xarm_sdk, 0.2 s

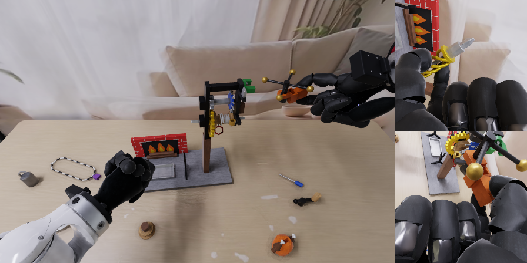R 522 -224 369, 71 69 -14, 6 15 99, 18, tips -6 -136 199, 10 -160 199, -4 -123 119, -5 -129 104, 21 -117 97. L 448 145 200, 63 13 -77, 65 -63 43, 12, tips -8 146 201, 8 159 187, -4 127 108, 4 136 94, 15 128 80. Camera 161 -10 622, 70 1 -72, 0 -100 -1
right.set_servo_cartesian([522.0, -223.5, 369.4, 98.2, 3.7, 134.4])
right.set_gripper_position(174)
right.move_thumb(-6.1, -135.7, 199.4)
right.move_index(10.4, -160.1, 198.7)
right.move_middle(-3.8, -123.5, 119.5)
right.move_ring(-4.7, -128.6, 103.8)
right.move_little(20.6, -117.4, 96.6)
left.set_servo_cartesian([447.5, 145.3, 200.1, 150.9, -28.4, 60.8])
left.set_gripper_position(110)
left.move_thumb(-8.3, 145.6, 200.6)
left.move_index(8.4, 159.5, 186.6)
left.move_middle(-3.9, 127.3, 107.5)
left.move_ring(4.4, 135.9, 94.0)
left.move_little(14.8, 127.9, 80.2)

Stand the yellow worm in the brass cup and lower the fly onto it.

right.set_servo_cartesian([534.9, -173.9, 397.9, 97.1, -2.0, 128.9])
right.set_gripper_position(0)
right.move_thumb(-6.1, -135.6, 199.5)
right.move_index(10.3, -160.3, 198.7)
right.move_ring(-4.8, -128.7, 103.8)
right.move_little(20.5, -117.5, 96.5)
left.set_servo_cartesian([457.2, 92.1, 228.4, 149.4, -37.5, 53.2])
left.set_gripper_position(0)
left.move_index(8.4, 159.7, 186.7)
